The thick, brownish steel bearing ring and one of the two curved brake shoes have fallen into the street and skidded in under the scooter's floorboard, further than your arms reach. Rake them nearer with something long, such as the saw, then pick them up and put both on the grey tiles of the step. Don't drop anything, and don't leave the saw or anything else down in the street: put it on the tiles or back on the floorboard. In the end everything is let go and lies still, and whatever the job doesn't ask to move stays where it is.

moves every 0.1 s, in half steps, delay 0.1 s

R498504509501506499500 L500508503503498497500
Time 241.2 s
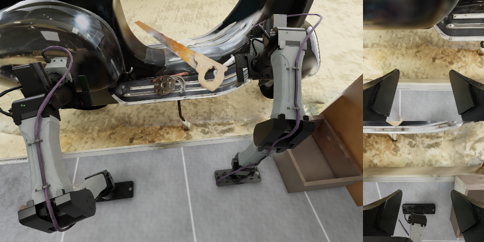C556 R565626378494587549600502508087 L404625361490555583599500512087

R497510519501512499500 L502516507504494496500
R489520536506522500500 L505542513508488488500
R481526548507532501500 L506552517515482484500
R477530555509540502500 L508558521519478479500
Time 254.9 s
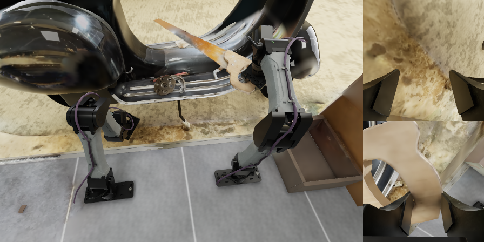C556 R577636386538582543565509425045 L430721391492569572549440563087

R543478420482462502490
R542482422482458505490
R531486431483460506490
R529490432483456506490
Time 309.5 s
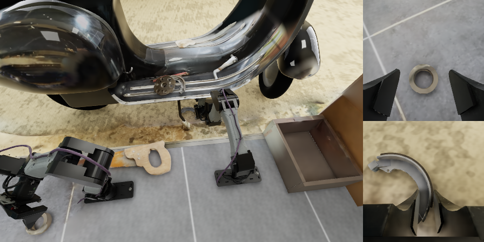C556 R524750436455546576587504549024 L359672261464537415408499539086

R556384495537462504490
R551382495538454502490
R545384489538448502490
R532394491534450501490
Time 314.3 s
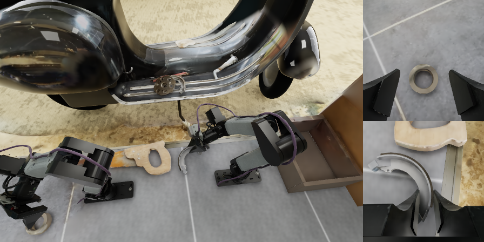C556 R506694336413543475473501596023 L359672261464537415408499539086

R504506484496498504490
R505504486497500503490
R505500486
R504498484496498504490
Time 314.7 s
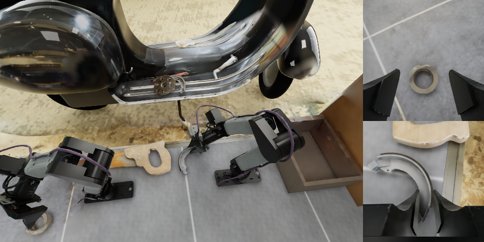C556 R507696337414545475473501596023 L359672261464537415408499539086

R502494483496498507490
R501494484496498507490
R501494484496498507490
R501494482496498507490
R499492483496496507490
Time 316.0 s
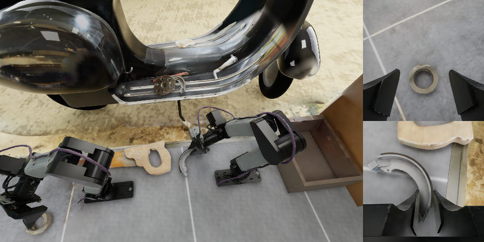C556 R507696334413542474472501596023 L359672261464537415408499539086

hold
hold
R501500501500500500536
R501500501500500500536
R501500501500500500531
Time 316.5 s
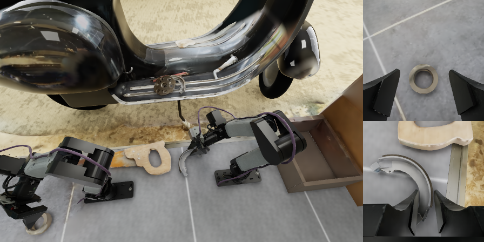C556 R506695334413541474472501596042 L359672261464537415408499539086

R503504503
R503506503
R503506503
R503506503
R503486503
R503464503
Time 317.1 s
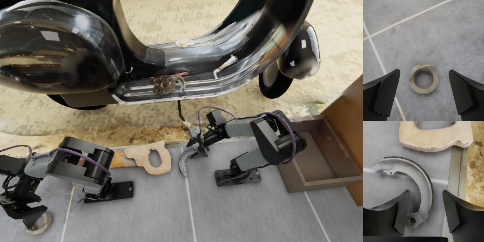C556 R506695334412540473472502596058 L359672261464537415408499539086

R502440504
R500424508
R503414503497500494500
R507410495494500492500
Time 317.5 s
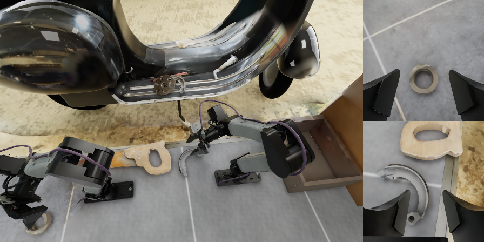C556 R506685335412540475472498596058 L359672261464537415408499539086

R508440491493500493500
R509472490493500493500
R511500488491500492500
R507502495495500493500
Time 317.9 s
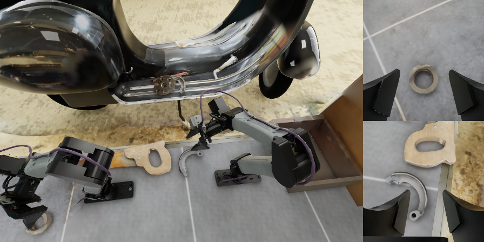C556 R506675335412540474471500596058 L359672261464537415408499539086

hold
R502500507
R500498508
R500500508
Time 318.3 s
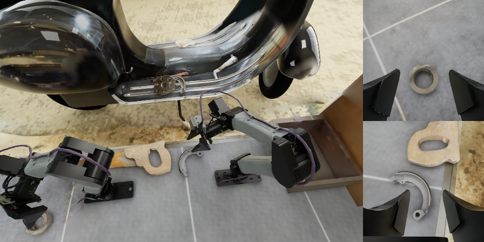C556 R506675334413541473471502596058 L359672261464537415408499539086

R500502506
R500504503
hold
hold
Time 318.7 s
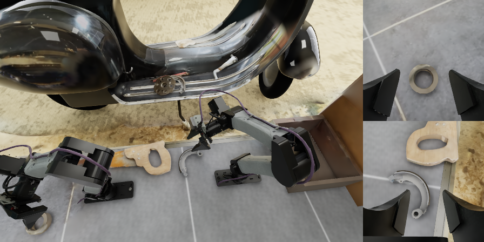C556 R507675335413542473471502596058 L359672261464537415408499539086

hold
hold
hold
hold
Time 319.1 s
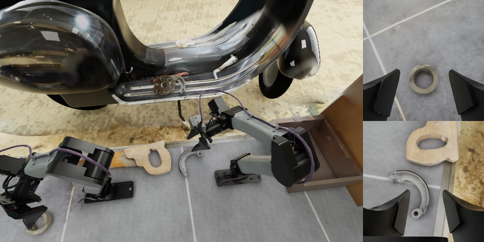C556 R507675335413542473471502596058 L359672261464537415408499539086

hold
hold
hold
hold
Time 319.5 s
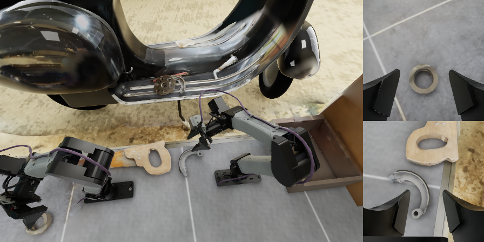C556 R507675335413542473471502596058 L359672261464537415408499539086

hold
hold
hold
hold
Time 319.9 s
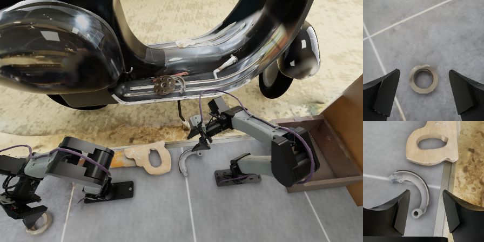C556 R507675335413542473471502596058 L359672261464537415408499539086

done
